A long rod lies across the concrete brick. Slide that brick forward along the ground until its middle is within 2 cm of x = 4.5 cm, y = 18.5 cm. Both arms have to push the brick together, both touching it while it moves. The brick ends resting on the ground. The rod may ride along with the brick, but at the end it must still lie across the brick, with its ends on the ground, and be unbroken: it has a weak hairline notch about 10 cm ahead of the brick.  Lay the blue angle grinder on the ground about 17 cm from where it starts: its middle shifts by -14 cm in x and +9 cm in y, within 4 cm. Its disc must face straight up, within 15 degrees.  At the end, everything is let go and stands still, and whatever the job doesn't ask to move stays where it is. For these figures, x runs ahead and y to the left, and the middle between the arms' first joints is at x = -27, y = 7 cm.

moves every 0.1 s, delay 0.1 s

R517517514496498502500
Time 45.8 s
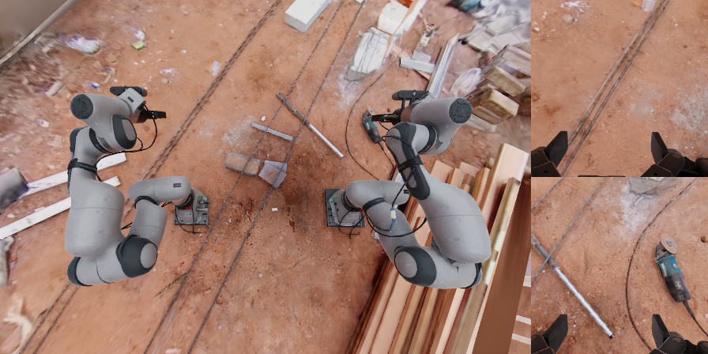C576 R636691369499588547600502499089e623640221 L369690373500588548600500499089e390640222

R534534528493495503500
R545544539491494504500
R540539538492494504500
R537535534492494504500
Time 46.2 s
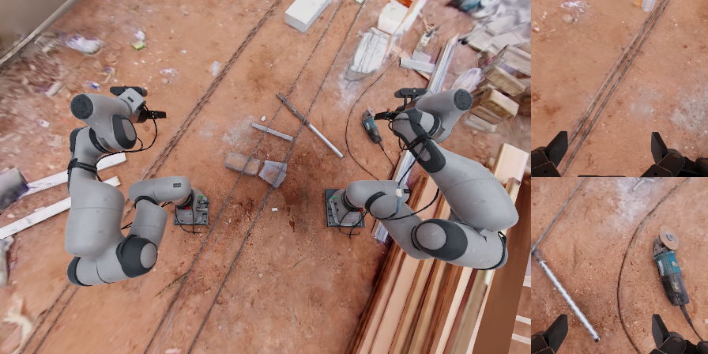C576 R650706380493592537600506504089e629625240 L369690373500588548600500499089e390640222

R541537534492494504500
R540539536492494504500
R539538536492494504500
R540538535492493504500
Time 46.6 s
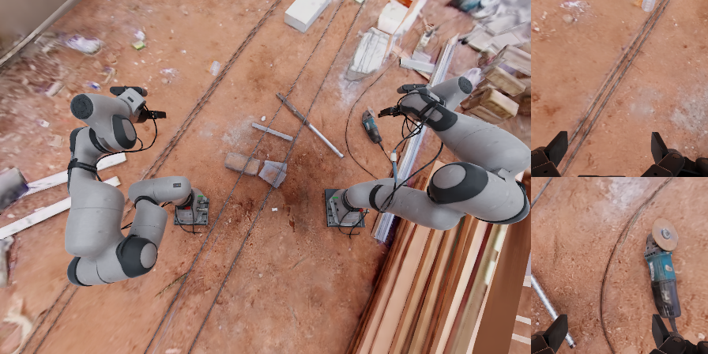C576 R666723393486596525599512512089e635616274 L369690373500588548600500499089e390640222

R541538536492493504500
R541538537492494504500
R540539537492494504500
R539540535492494505500
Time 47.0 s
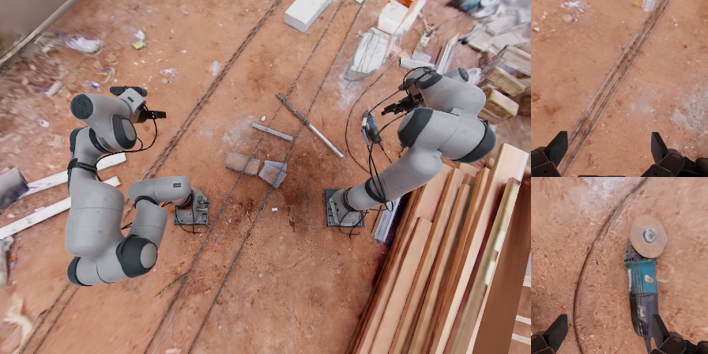C576 R683740407480597511597518519089e628622316 L369690373500588548600500499089e390640222

R537539533492494506500
R517541520493494505500
R498545509493495504500
R487538501495496502500
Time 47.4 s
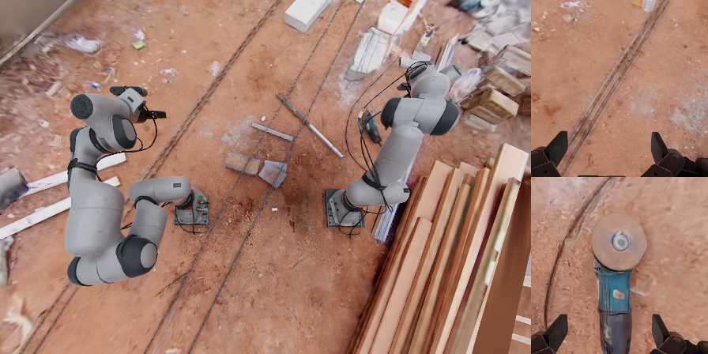C576 R693759417473596497593527524089e633643343 L369690373500588548600500499089e390640222

R491531500496497501500
R498515499
R501504500
R501497501
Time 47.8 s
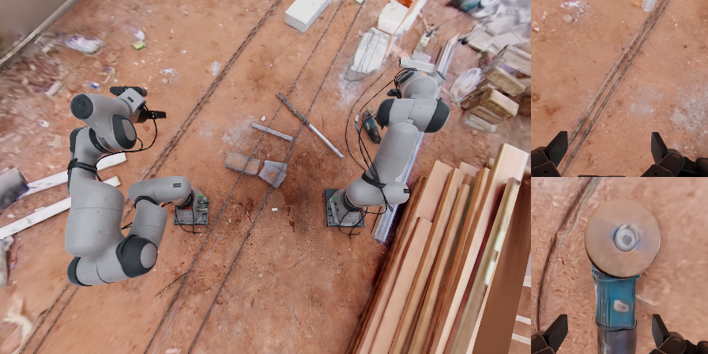C576 R690769417472596491592530526089e634649347 L369690373500588548600500499089e390640222

hold
hold
hold
hold
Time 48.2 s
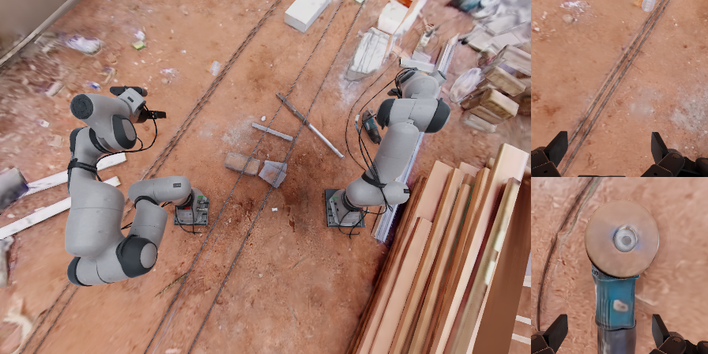C576 R690769417471595492592530526089e634649347 L369690373500588548600500499089e390640222

hold
R496513499
R492527498
R492534499500500501500
R494527500
R497517501
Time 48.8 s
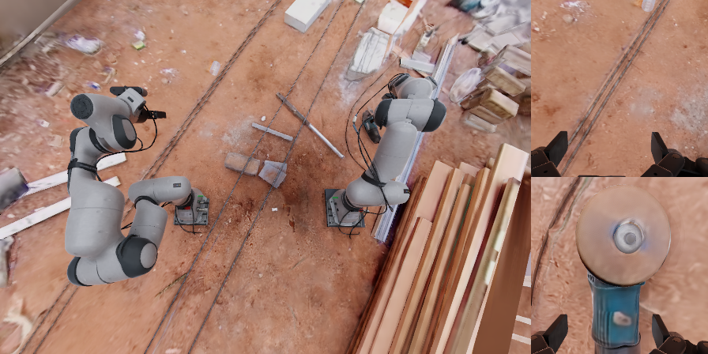C576 R687780415470595491592531526089e634652349 L369690373500588548600500499089e390640222

R499508501
R498510501
R498510501
R498512500
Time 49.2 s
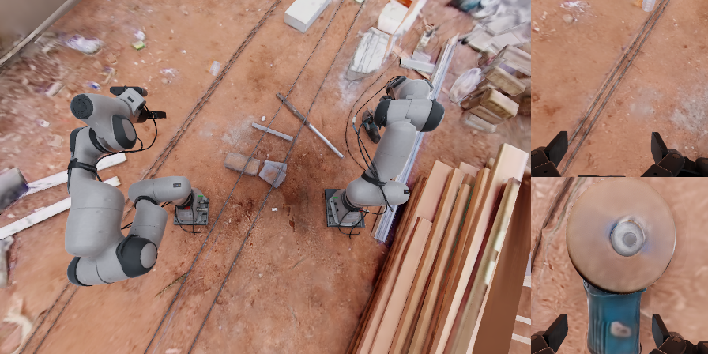C576 R686783415470595491592531526089e634654350 L369690373500588548600500499089e390640222

R498510500
R499508500
R499507501
R499508501
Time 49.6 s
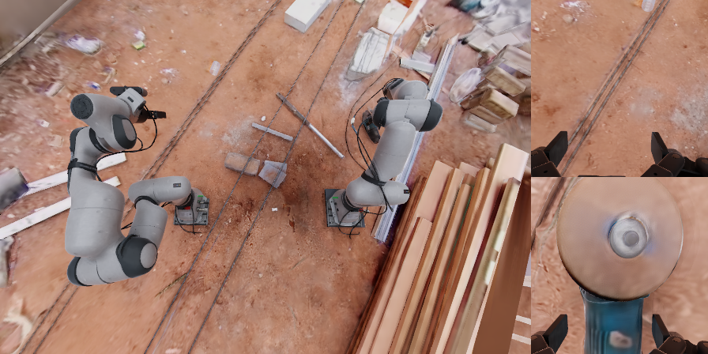C576 R685787415470595491592531526089e634655351 L369690373500588548600500499089e390640222

R499507501
R500505501500500501460
R500503500500500501460
R501502501500501501460
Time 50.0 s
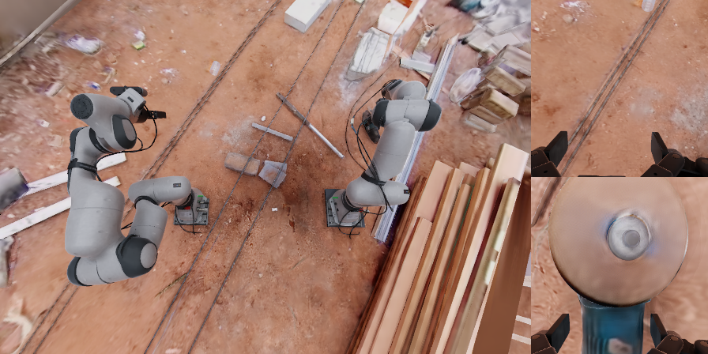C576 R684789415470595491591532526075e634656352 L369690373500588548600500499089e390640222

R500501501500501500460
R500501501500500500460
R500501501500500500460
R500501501500500500460
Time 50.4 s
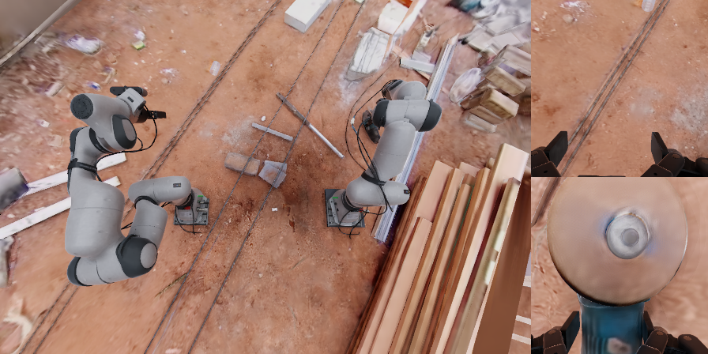C576 R684789415470595491591532526068e635656351 L369690373500588548600500499089e390640222

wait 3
R500485501501500498490
R501468501502500495490
R495459493503500491490
R488459483503500490490
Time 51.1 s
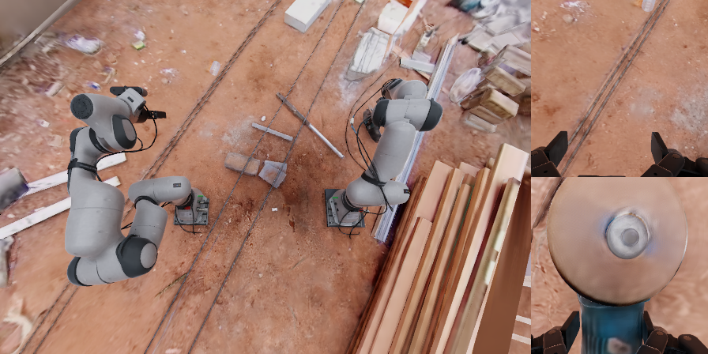C576 R685783415475597493593526526068e632652349 L369690373500588548600500499089e390640222

R483480471503500488490
R482494468503501486490
R485496474503501488490
R485493476504500489490
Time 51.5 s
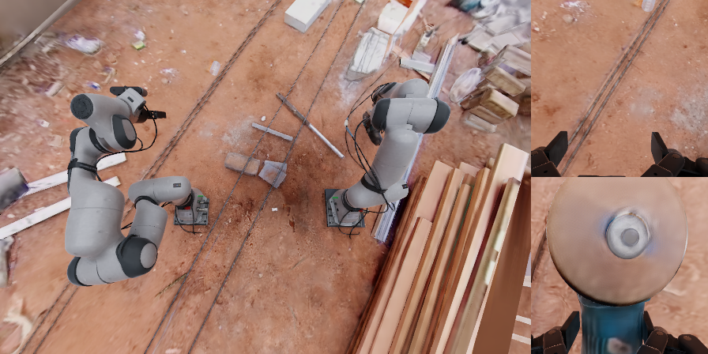C576 R678778405492600497596508527068e621637339 L369690373500588548600500499089e390640222

R487492476505500488490
R487494474504500488490
R482496473503500489490
R485494476504500488490
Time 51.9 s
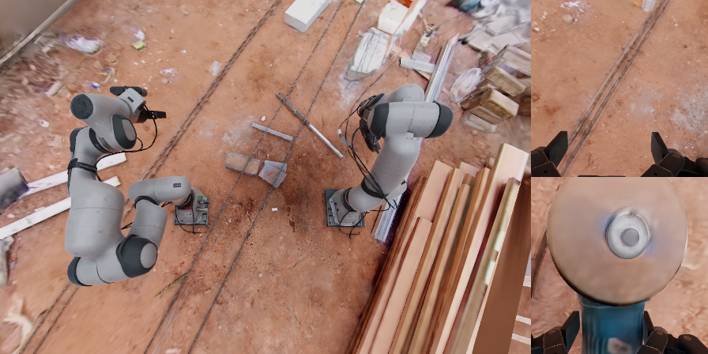C576 R672778394509600501596491527068e612630330 L369690373500588548600500499089e390640222

R488494477505500488490
R485501476504500489490
R488505480504500489490
R493504487503500492490
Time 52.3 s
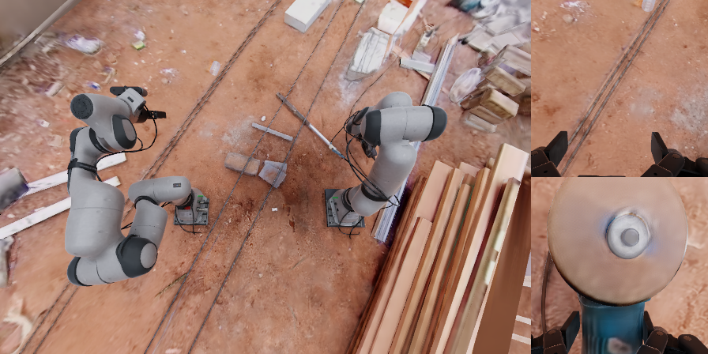C576 R665779384525597506593474527068e604628325 L369690373500588548600500499089e390640222

R498509495502500496490
R503511504
R506513504
R503510502
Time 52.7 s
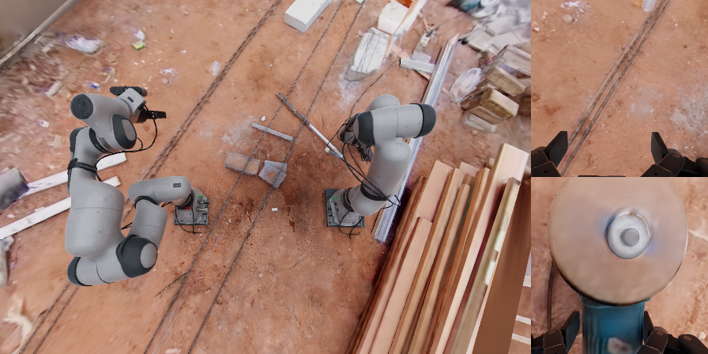C576 R664784381530595507591469526068e601631328 L369690373500588548600500499089e390640222

R499506503
R500504504
R503504503
R503501503
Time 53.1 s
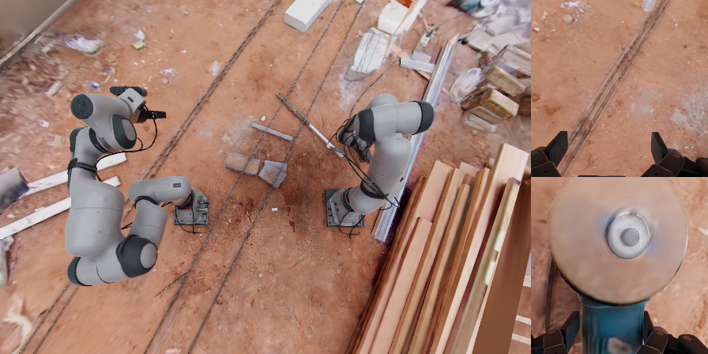C576 R663788381530595507591469526068e603634332 L369690373500588548600500499089e390640222

R502501503
R501502503
R502503502
R503500503
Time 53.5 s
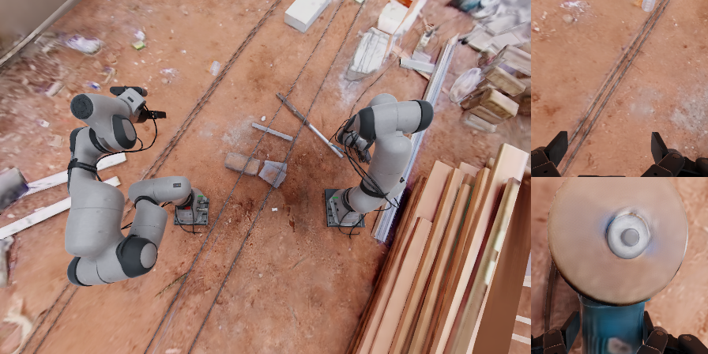C576 R663790380530595507591469526068e604635334 L369690373500588548600500499089e390640222

R502498504
R502498504
R502498504
R502498504
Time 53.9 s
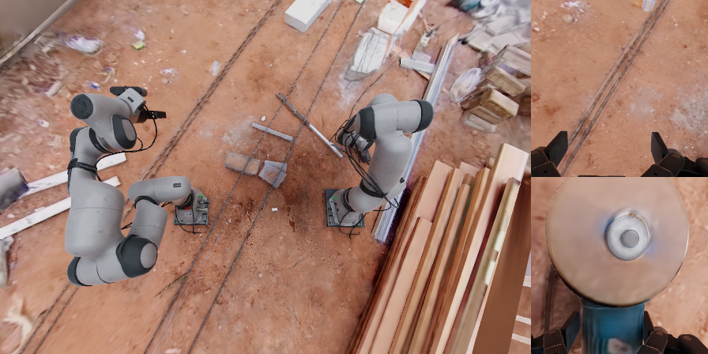C576 R663791380530595507591469526068e605635334 L369690373500588548600500499089e390640222

R502498504
R502498504
R502498504
R502497504501500500521
R502497503501500500521
R500492503501500500521
R498488499500500501514
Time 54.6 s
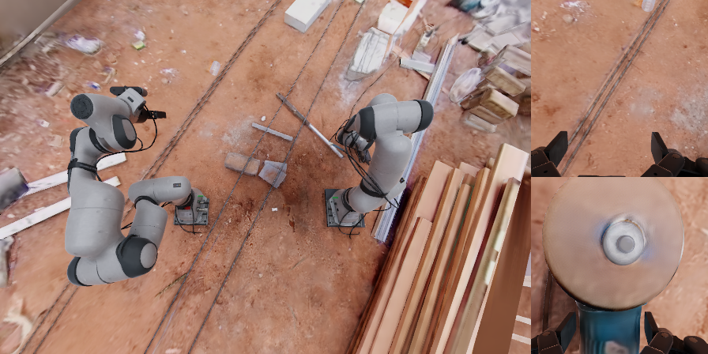C576 R664790382531595508591468526080e604634333 L369690373500588548600500499089e390640222

R490474495
R486461494
R481454496
R482455498
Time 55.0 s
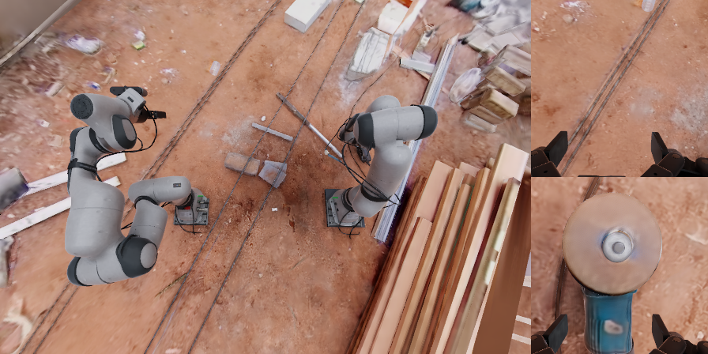C576 R660778382530595509591469526089e598629322 L369690373500588548600500499089e390640222

R484452505e469488449
R480448511e469492448
R478445517e468498452
R478445518e471503459
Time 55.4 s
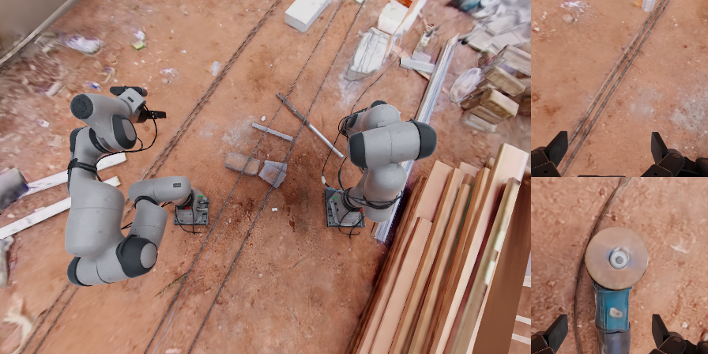C576 R653759386530595509591469526089e588624304 L369690373500588548600500499089e390640222

R489470507
R500495497
R505506495
R500503499
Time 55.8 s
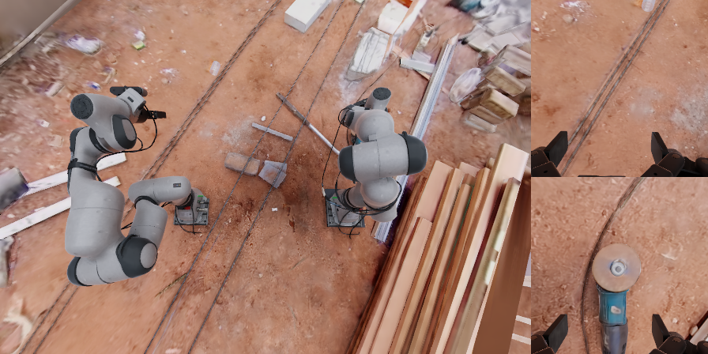C576 R649748389530595509591469526089e581625295 L369690373500588548600500499089e390640222

R498502499
R500502497
hold
hold
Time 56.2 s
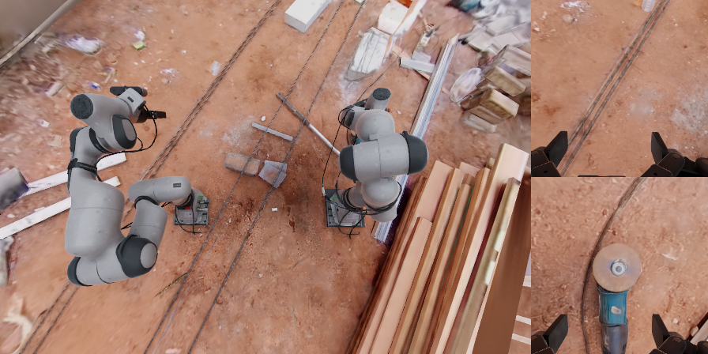C576 R649749389530595508591469526089e582625295 L369690373500588548600500499089e390640222

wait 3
R498500501e499501499
R491501504502501500500e498501498
R481501509503501500500e496501496
R470502513504501500500e494502494
R463503515506503501500e493503493
R455503516507503502500e492503491
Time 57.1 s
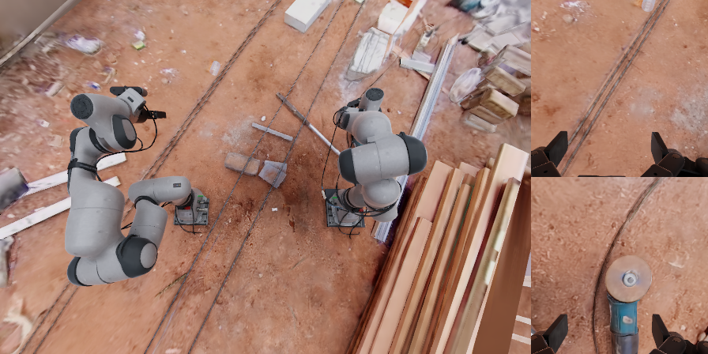C576 R640749393530595513592468522089e581625293 L369690373500588548600500499089e390640222

R447504515508503502500e492503489
R438504514508504503500e491503487
R431505511509504505500e491504486
R425505507509504506500e491504484
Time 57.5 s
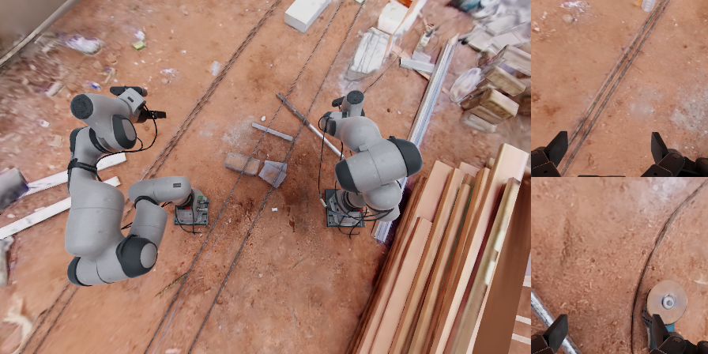C576 R616751399526594522594470514089e578626288 L369690373500588548600500499089e390640222

R420505501509504507500e492504482
R415506494509505508500e492504481
R412506488508505510500e493504480
R411507480507505511500e494505479
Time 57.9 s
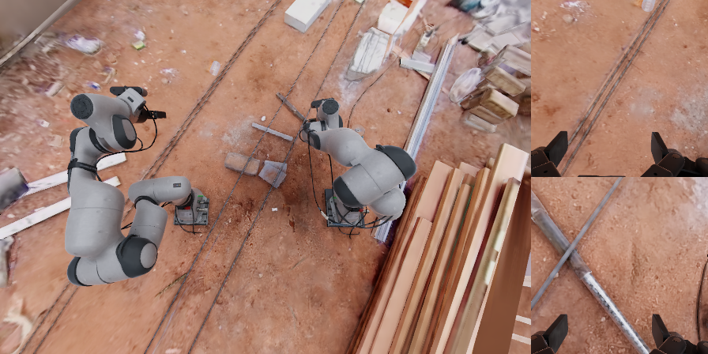C576 R580753398517593534598481504089e575627280 L369690373500588548600500499089e390640222

R410507472506505513500e495505478
R413508462505505513500e497504476
R416507455504505513500e498504476
R420507449503505514500e500504476
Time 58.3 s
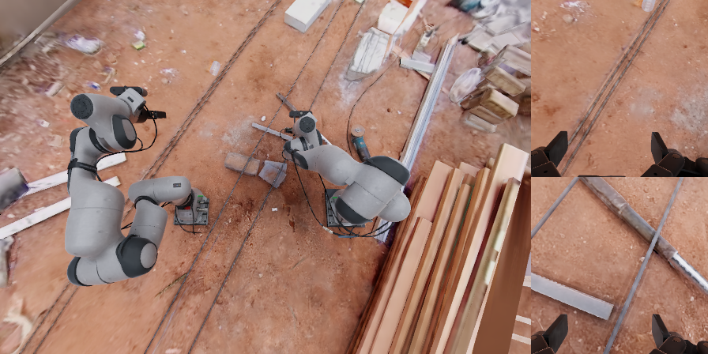C576 R542755384502591541600500496089e574629271 L369690373500588548600500499089e390640222

R425507443501505514500e501504476
R433507438499505514500e502504477
R439506436498505513500e504504478
R447506435497505512500e504504479
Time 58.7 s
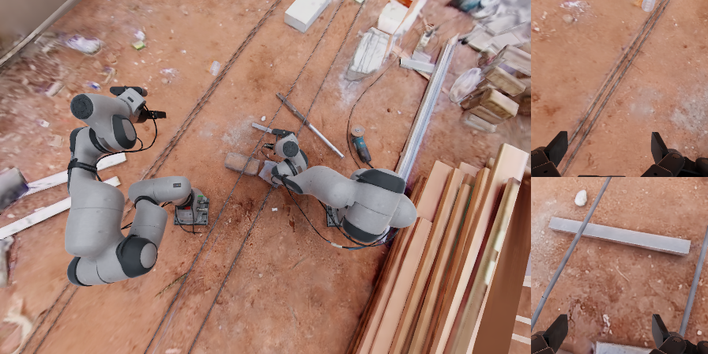C576 R510757358485590541597521489089e575630261 L369690373500588548600500499089e390640222

R455506436497504511500e505504481
R462505438496504511500e505503482
R470506442496504509500e505503484
R476505448495503508500e505503486
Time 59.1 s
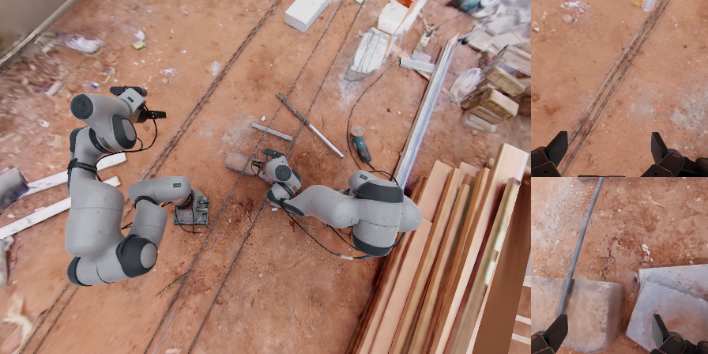C576 R491759330473589538591536481089e578631253 L369690373500588548600500499089e390640222

R482504456496502506500e504502489
R487503466497502505500e504502491
R491503475498502503500e503502494
R496503486e501501496
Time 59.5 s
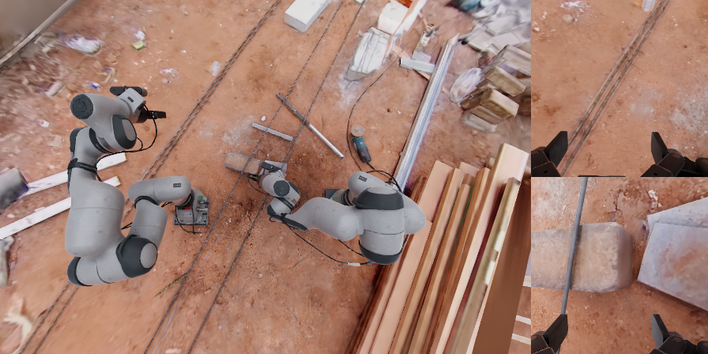C576 R484760312466588534587543476089e580632248 L369690373500588548600500499089e390640222

R500502496e500501498
hold
R501501501
hold
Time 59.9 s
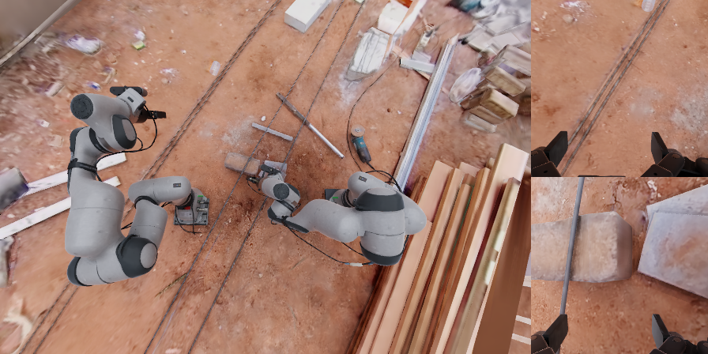C576 R483761310465588533586544475089e581632248 L369690373500588548600500499089e390640222

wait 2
L501500500e498500500
L504501499499501499500e494500499
L508503498e487501498
L513505496498502498500e479502497
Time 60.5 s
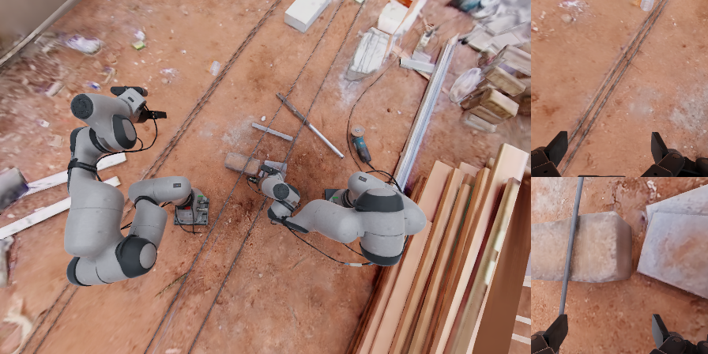C576 R483761310466588533587543475089e580632247 L370690373501588548600500499089e388640222

L516506495497503497500e472503497
L519508493496504497500e466503499
L520509493495504497500e461503501
L524510491495504497500e456505503
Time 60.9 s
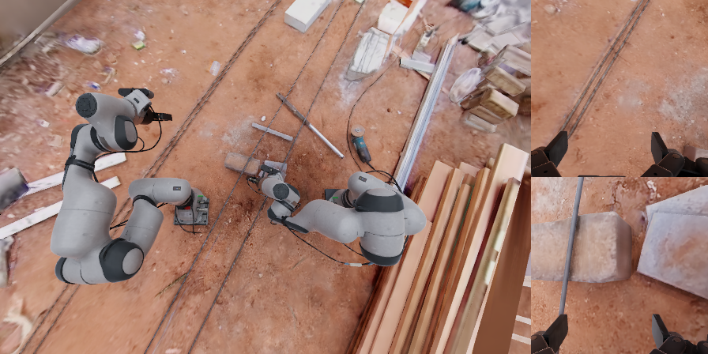C576 R483761310466588533587543475089e580632247 L377693371506590543600496494089e378641222

L524512490494505497500e451506507
L525514488494505497500e448507511
L526516488493505498500e445507517
L527517487492506499500e444508523
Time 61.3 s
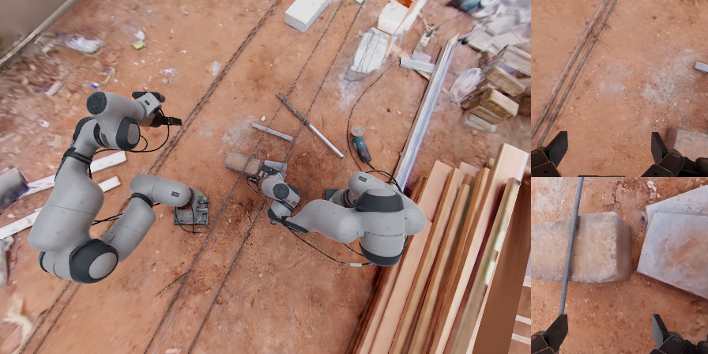C576 R483761310466588533587543475089e580632247 L388699366513593535599491487089e358643226

L527519486492506500500e443508531
L526521485492506500500e444510537
L525523484492506501500e446512543
L525524484492506502500e450511550
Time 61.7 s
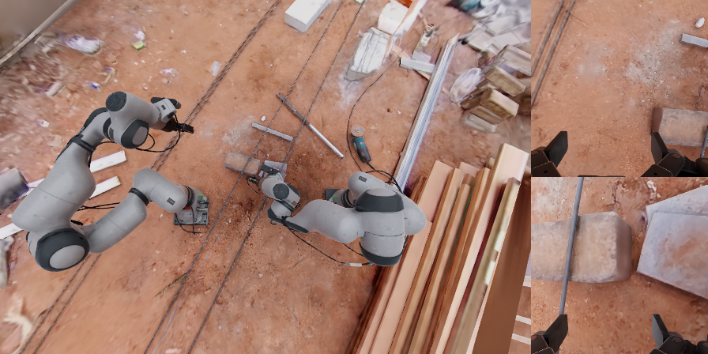C576 R483761310466588533587543475089e580632247 L399707360516596522597489479089e336646238

L525525484492506504500e455511557
L525527483493506505500e460511563
L524528483494506506500e466513568
L523528484495505507500e474514570
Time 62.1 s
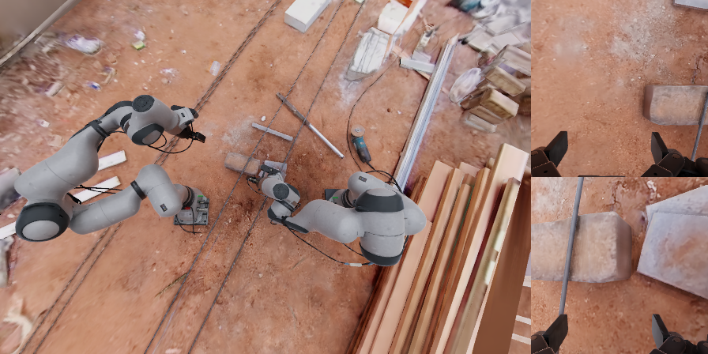C576 R483761310466588533587543475089e580632247 L410718353511599509595492471089e319650261

L522528483496505508500e482514573
L522528484497506508500e490514574
L521528483498506508500e497516572
L520529483500506508500e504516570
